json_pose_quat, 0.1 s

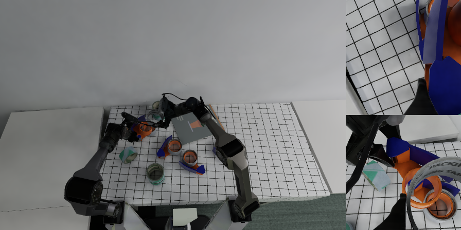R 404 99 226, 5 82 -57, 99 -10 -4, 83. L 347 238 165, 40 -3 -92, -45 -88 -17, 43. Camera -95 20 1066, 52 -1 -85, -1 -100 0
{"right": {"position": [0.404, 0.099, 0.226], "rotation": [0.325, -0.663, -0.589, -0.329], "gripper": 0.083}, "left": {"position": [0.347, 0.238, 0.165], "rotation": [0.037, -0.948, 0.246, -0.200], "gripper": 0.043}}

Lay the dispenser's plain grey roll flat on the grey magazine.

{"right": {"position": [0.418, 0.024, 0.185], "rotation": [0.293, -0.697, -0.579, -0.306], "gripper": 0.042}, "left": {"position": [0.347, 0.239, 0.163], "rotation": [0.037, -0.948, 0.248, -0.196], "gripper": 0.000}}
